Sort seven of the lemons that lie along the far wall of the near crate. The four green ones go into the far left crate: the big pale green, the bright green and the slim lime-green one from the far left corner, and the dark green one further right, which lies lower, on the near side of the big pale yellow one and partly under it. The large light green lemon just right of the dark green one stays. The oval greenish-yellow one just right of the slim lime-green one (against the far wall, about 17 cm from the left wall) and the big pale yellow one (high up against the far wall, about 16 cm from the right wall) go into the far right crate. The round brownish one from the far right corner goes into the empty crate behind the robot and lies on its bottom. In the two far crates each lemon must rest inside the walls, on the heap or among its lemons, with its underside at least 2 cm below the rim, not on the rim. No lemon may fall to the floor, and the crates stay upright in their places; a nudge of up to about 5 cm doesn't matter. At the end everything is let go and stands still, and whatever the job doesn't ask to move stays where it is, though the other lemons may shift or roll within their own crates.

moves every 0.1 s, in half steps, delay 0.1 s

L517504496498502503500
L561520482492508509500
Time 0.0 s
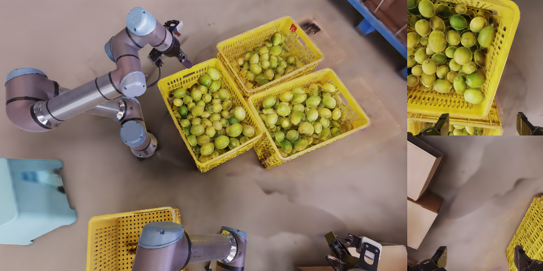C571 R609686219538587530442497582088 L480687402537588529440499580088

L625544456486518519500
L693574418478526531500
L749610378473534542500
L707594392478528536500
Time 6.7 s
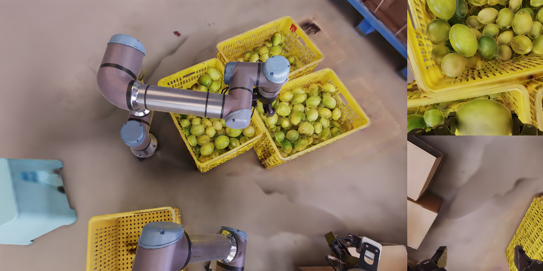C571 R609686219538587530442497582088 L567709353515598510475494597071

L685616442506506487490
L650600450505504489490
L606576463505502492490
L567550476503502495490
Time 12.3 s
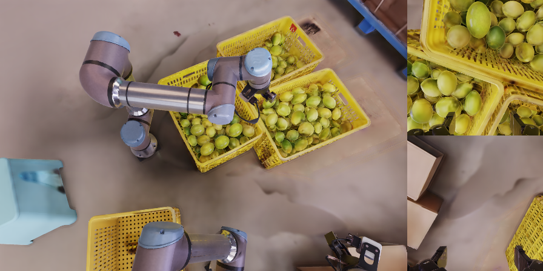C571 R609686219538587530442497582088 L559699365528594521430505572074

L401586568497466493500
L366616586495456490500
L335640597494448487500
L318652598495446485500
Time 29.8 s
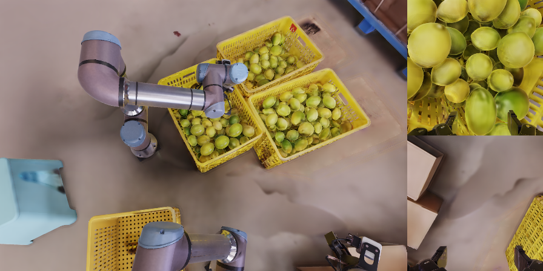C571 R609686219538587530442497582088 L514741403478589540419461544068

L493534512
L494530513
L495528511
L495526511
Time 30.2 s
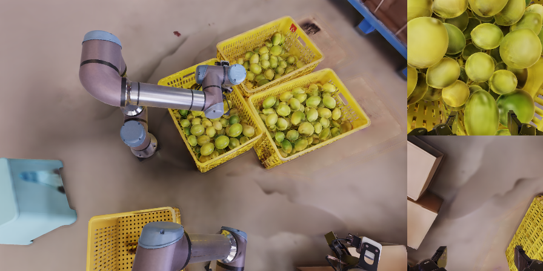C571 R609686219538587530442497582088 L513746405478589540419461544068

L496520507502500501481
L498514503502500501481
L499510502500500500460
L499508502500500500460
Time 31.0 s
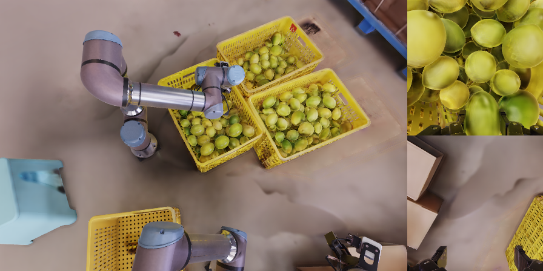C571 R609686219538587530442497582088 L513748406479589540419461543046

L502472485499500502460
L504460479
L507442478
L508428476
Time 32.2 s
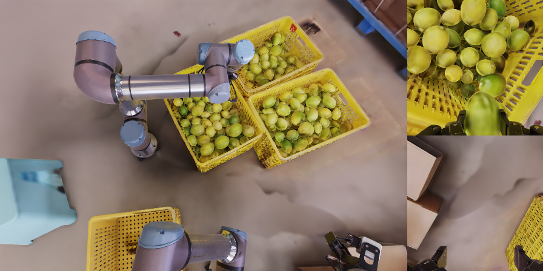C571 R609686219538587530442497582088 L518716405481592534416467543046

L563430549476490482490
L544456532484492488490
L526476519490496494490
L514490509495498497490
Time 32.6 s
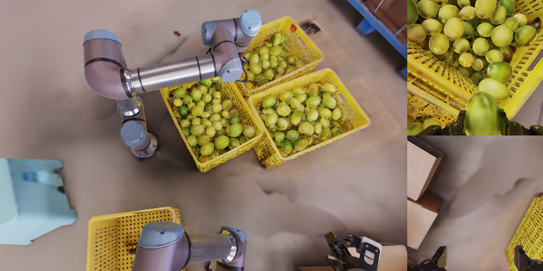C571 R609686219538587530442497582088 L526706412487596524412478542046

L507496504
L503500502
hold
hold
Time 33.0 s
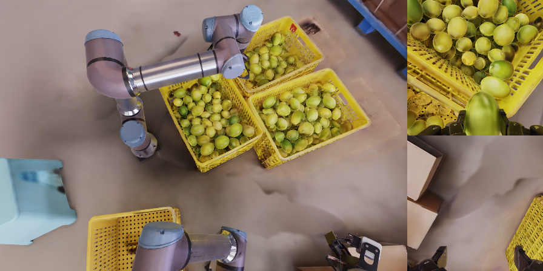C571 R609686219538587530442497582088 L527705413488597522411479542046

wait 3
L513504506
L551514525497498498490
L604532556492496495490
L659556593486494491490
L703590632482492487490
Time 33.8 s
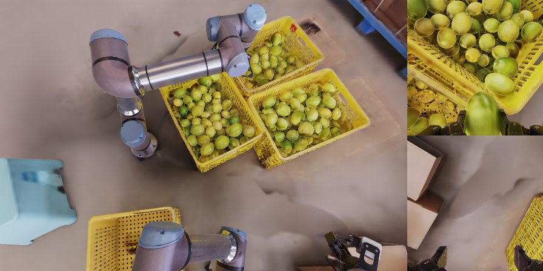C571 R609686219538587530442497582088 L533707415488597521411481541046

L668580613486492489490
L677608635484492488490
L672630651484492485490
L634610622488494490490
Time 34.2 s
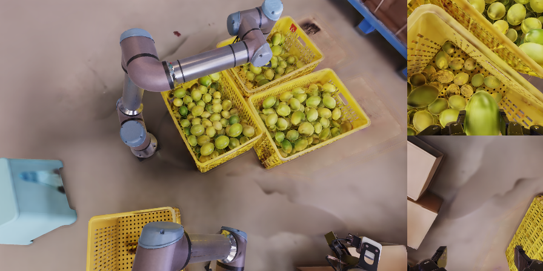C571 R609686219538587530442497582088 L557719432493599513409489539046

L627626632487494487490
L607624624489494488490
L585608605490494489490
L558580577493496493490
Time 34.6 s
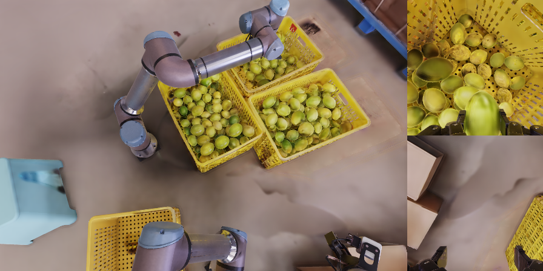C571 R609686219538587530442497582088 L571732445497600508407494538046

L534550547496498495490
L517528525
L509512513
L503506507
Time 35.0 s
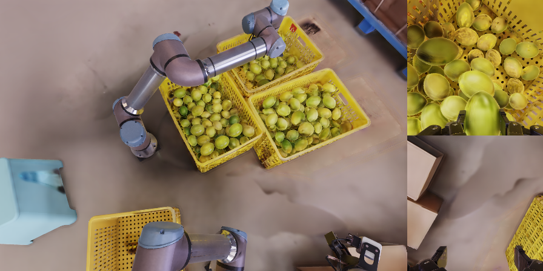C571 R609686219538587530442497582088 L577740453500600506407498536046

L502502504
hold
hold
hold
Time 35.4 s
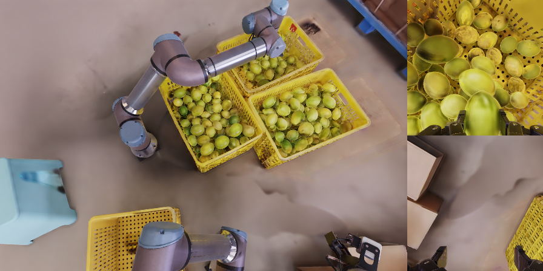C571 R609686219538587530442497582088 L577740453500600506407498536046

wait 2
L503510499
L504520500
L506528502
L504536500
L504534500
L503532499
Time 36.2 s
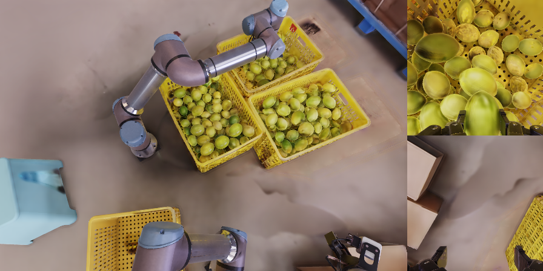C571 R609686219538587530442497582088 L578743454500600506407498536046

L501524498501500503518
L501518498501500503518
L501510498501500503518
L500504500499500502518
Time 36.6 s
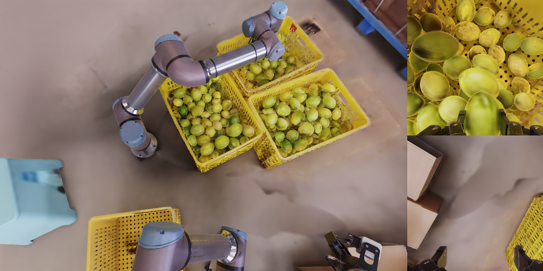C571 R609686219538587530442497582088 L578746454500600506407498537046

L498484499500500500518
L499466497
L493440493
L488418490503498499500
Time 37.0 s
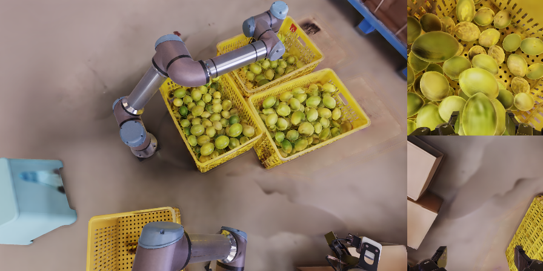C571 R609686219538587530442497582088 L578745454499600506407497537064

L458400473509494496505
L431390459516490493505
L406388446521488489510
L390388438524486489510
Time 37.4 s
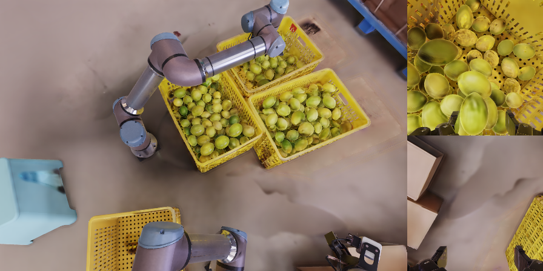C571 R609686219538587530442497582088 L574734451500600509406497535065

L382388433526486488511
L376390431527484487509
L374390430527484487510
L372390429527484487508
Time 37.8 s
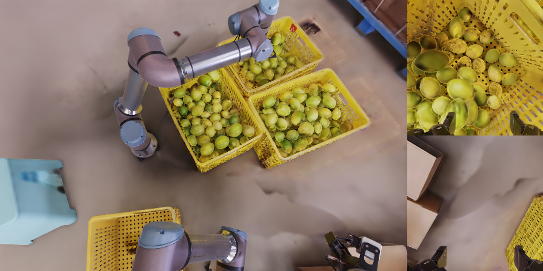C571 R609686219538587530442497582088 L560721443504598519404499529074

L372392429527484487510
L372392429527484487508
L382400435526486488508
L392408442524486489507
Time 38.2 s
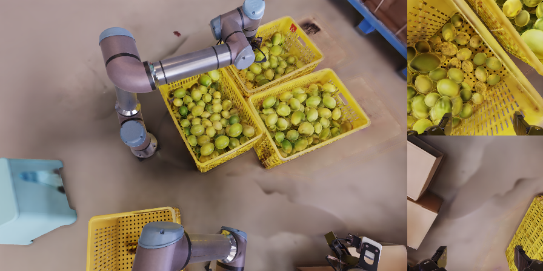C571 R609686219538587530442497582088 L545708435508595531403501522082

L422434458517490492500
L449458473510494495500
L470476484507496497500
L484488492
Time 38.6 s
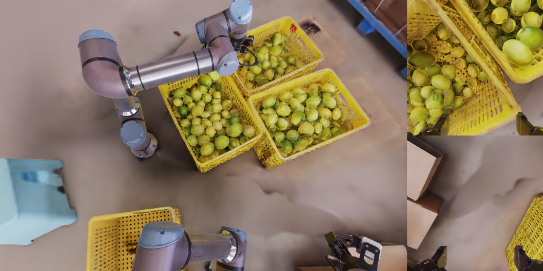C571 R609686219538587530442497582088 L535699429510592538402503518088

L490494496
L495496497
L497498498
hold
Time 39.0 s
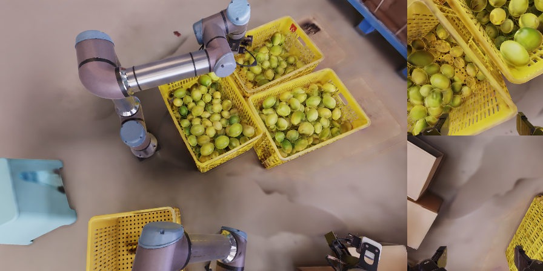C571 R609686219538587530442497582088 L534698429510591539402503517088

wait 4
L497506498
L484520488
L464542470501500498500
L438564452504498498500
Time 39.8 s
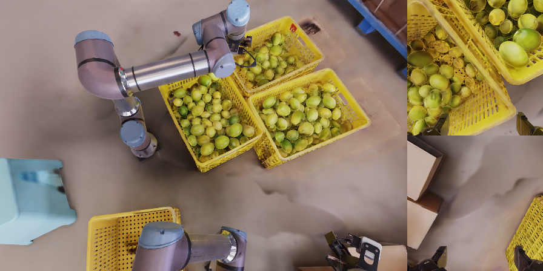C571 R609686219538587530442497582088 L533699428510591540402503517088

L413590436
L389614425507496497500
L370632421507496497500
L359646421507496497500
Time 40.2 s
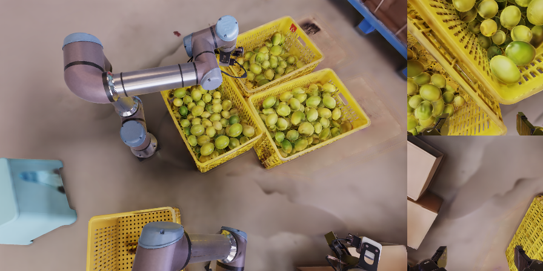C571 R609686219538587530442497582088 L523708421510591541401504516088

L354650427507498497500
L362644437507498497500
L379626448505498496500
L407598463
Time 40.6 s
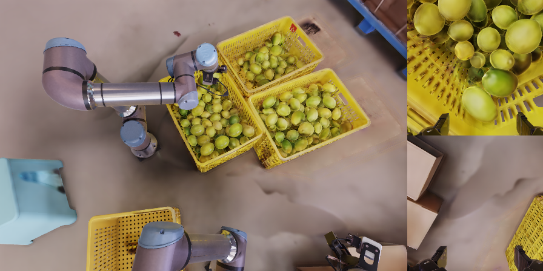C571 R609686219538587530442497582088 L507726412511589544401504515088

L439564476
L464538487
L481520493
L490508496
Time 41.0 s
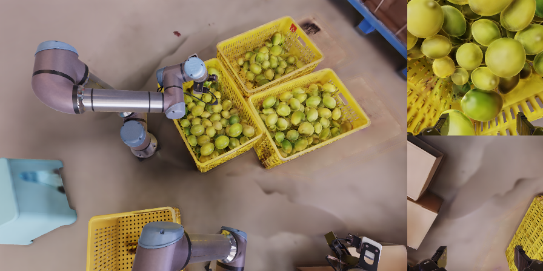C571 R609686219538587530442497582088 L498735408511589545401505515088

L496504500
hold
hold
hold
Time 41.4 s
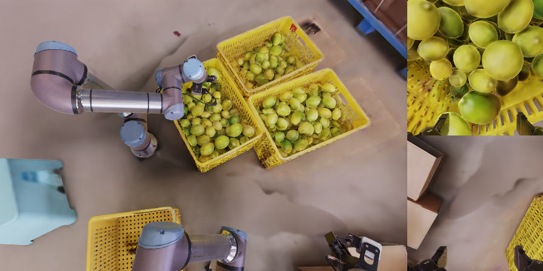C571 R609686219538587530442497582088 L497736408512589545401505515088

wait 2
L502510504
L504520505
L505532508
L505540510
L505544510
L505546510
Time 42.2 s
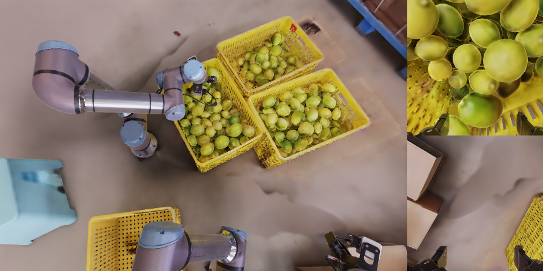C571 R609686219538587530442497582088 L497739409512589545401506515088

L505546510
L507546511
L506546513
L507546516
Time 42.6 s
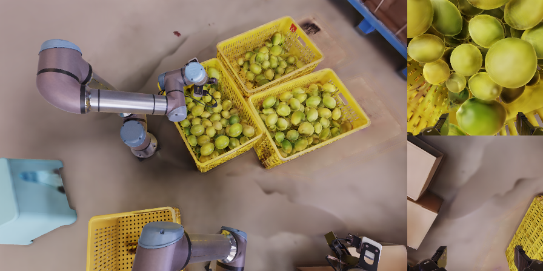C571 R609686219538587530442497582088 L498744411512589545401506515088

L504542517
L504540517
L505534515
L503532514
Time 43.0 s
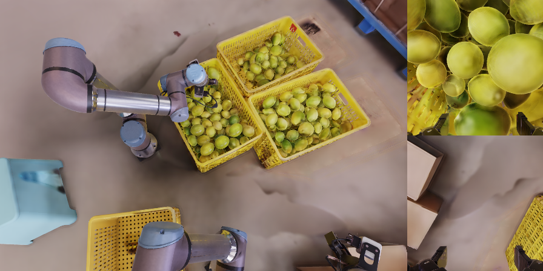C571 R609686219538587530442497582088 L499749413512589545401506515088

L504528512
L503526511
L502520508502500501490
L501514506502500501490
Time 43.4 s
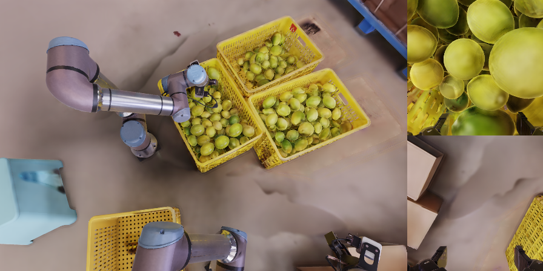C571 R609686219538587530442497582088 L499752414512588545401506515088

L501510503500500500460
L501506503500500500460
L500504500500500500460
L501504498500500500460
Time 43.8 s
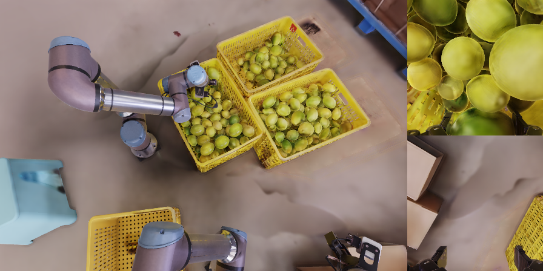C571 R609686219538587530442497582088 L499753415512588546401505515078

L494486491500500500460
L490476489500500500460
L486462484499500502460
L482452484500500500460
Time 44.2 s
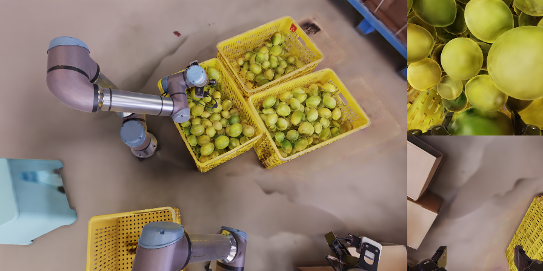C571 R609686219538587530442497582088 L498752414512588546401505514076

L482436477
L481422469
L493394470497498501490
L506370471494496498490
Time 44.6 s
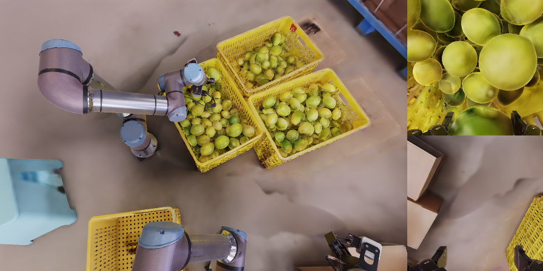C571 R609686219538587530442497582088 L496745412511588546401505514076

L546364487482490498490
L581364499472484496490
L613372512464480497490
L632378519458476495490
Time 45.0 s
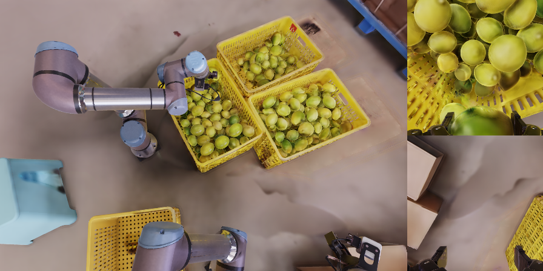C571 R609686219538587530442497582088 L500730410510591541401507511076

L607410518467480496490
L612412521467480496490
L615412523464478497490
L618412522464478497490
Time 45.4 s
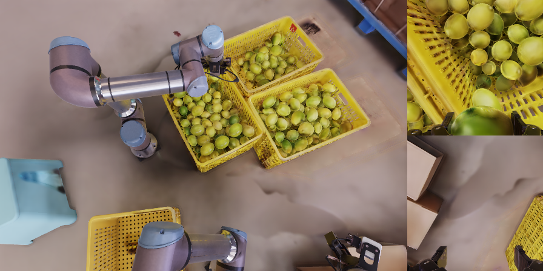C571 R609686219538587530442497582088 L515717412509596527400509500076

L617412521464478497490
L586434517473484497490
L559456511482488498490
L533476507489494498490
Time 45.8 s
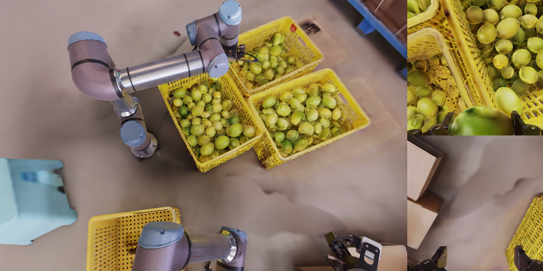C571 R609686219538587530442497582088 L528707415509599515401510491076

L517490503494496498490
L509496501
L504498500
hold
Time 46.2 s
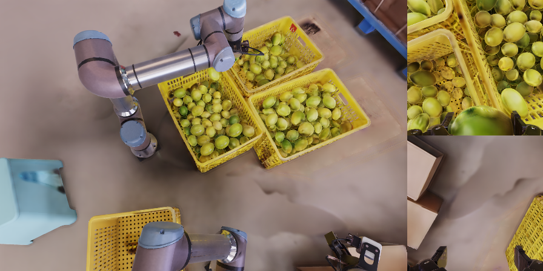C571 R609686219538587530442497582088 L531705415509599512401510488076

hold
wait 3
L512506503
L552522511497498501490
L612550525493496500490
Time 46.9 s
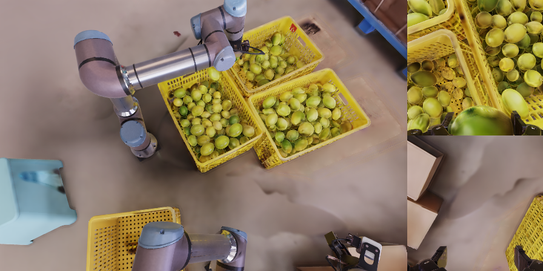C571 R609686219538587530442497582088 L531705415509599511401510488076

L673586540487492499490
L725628552482490498490
L687612544485492498490
L703642550482490498490
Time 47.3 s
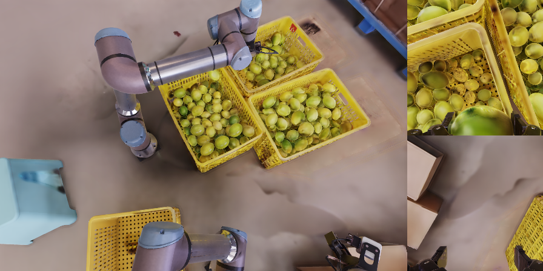C571 R609686219538587530442497582088 L549714419509599507402510485076

L704668551482490498490
L660640539485492498490
L658658538485490498490
L640654533487492499490
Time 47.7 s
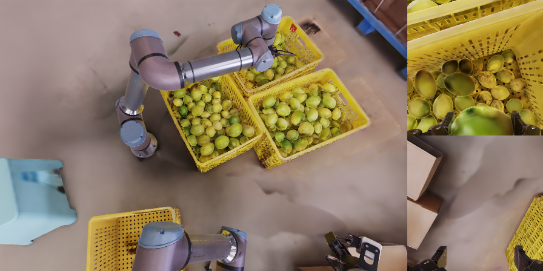C571 R609686219538587530442497582088 L572731425509600500402509480076

L612634528489492498490
L580598520491494499490
L547560511496496500490
L525532506
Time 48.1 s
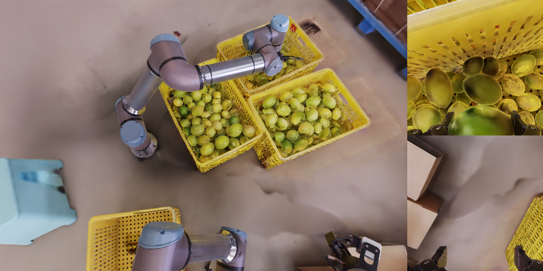C571 R609686219538587530442497582088 L586747428510599496403509477076

L512516503
L506508502
L503504502
hold
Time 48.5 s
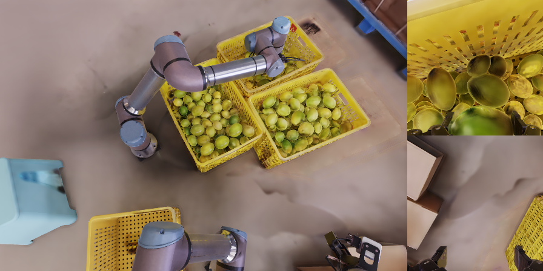C571 R609686219538587530442497582088 L589750429510599495403509476076

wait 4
L503510499
L506520502498502499490
L509528501
L509536501
